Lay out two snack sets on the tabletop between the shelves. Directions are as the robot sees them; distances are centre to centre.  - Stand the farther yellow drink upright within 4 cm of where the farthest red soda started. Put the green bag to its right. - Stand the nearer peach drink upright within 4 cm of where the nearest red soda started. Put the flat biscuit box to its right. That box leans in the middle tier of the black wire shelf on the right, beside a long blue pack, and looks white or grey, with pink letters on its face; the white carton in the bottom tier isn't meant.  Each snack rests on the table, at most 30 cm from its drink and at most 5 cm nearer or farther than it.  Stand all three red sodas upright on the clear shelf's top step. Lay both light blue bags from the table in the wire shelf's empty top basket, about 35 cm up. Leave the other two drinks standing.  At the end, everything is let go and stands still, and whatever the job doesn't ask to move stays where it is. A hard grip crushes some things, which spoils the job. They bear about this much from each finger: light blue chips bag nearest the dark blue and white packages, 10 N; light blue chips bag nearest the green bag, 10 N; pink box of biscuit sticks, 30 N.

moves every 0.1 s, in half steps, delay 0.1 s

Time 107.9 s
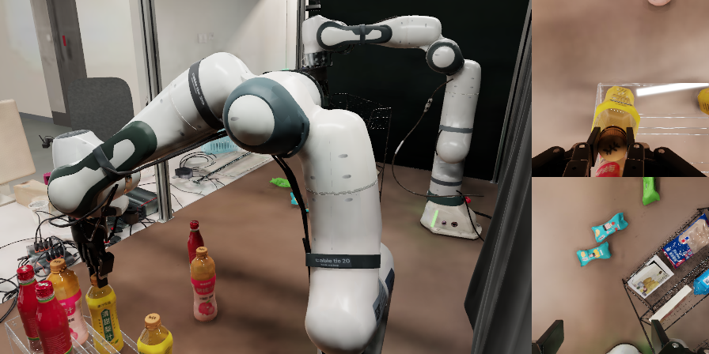C521 R557585660517598496547496588088e656527619 L401643446500600500576500435031e504532402

L502376505
L507364511
L519366543
L527372573
L534398597
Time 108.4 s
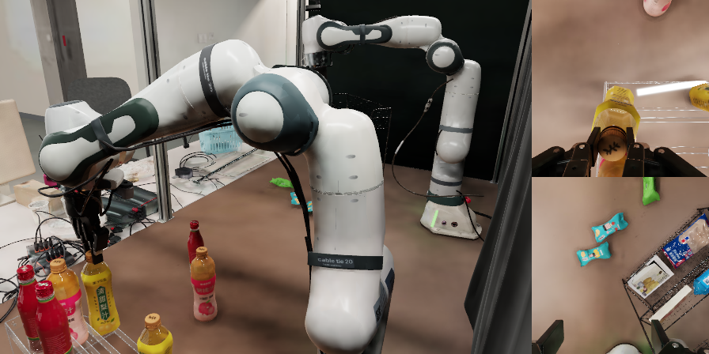C521 R557585660517598496547496588088e656527619 L401625450501600501575500434031e507531401

L535420604
L530436595
L525450592
L520458592
L517464591
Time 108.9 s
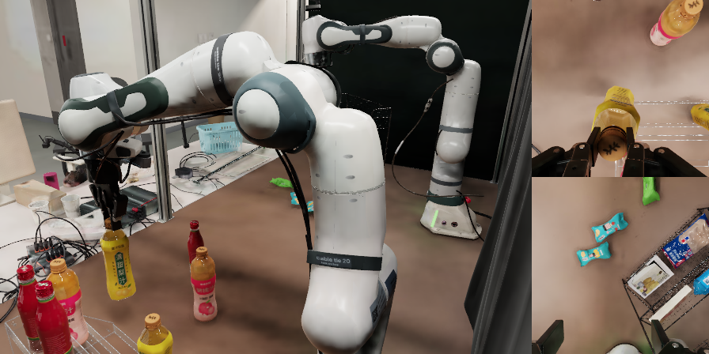C521 R557585660517598496547496588088e656527619 L407616468500600501575501433031e508531404

L517470597
L518474600
L517476597
L518484598
L518490598
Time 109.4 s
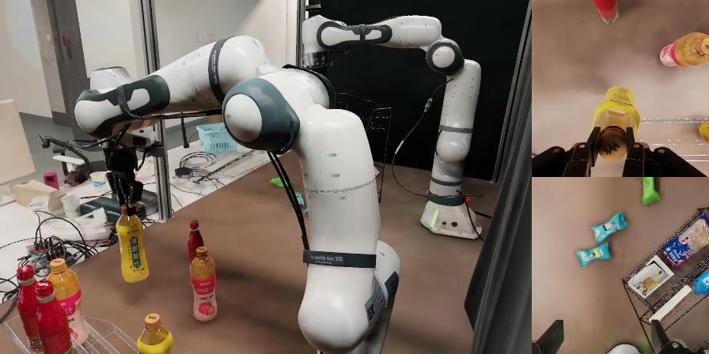C521 R557585660517598496547496588088e656527619 L411616485500600501575500433031e505534410

L517494595
L518504593
L517512591
L516516586
L511530576
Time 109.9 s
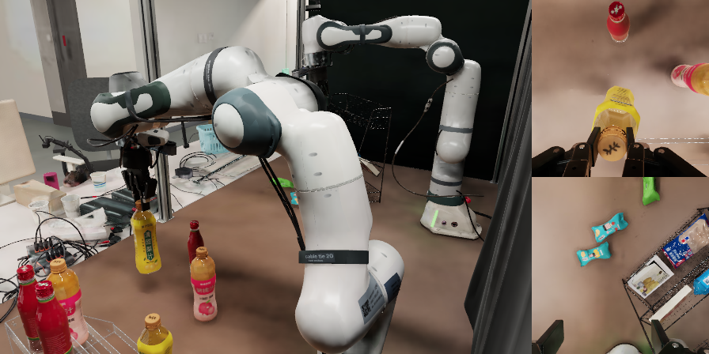C521 R557585660517598496547496588088e656527619 L415622501501600500575499433031e501539417

L508542568
L502536554
L499540538
L498538525
L498520516
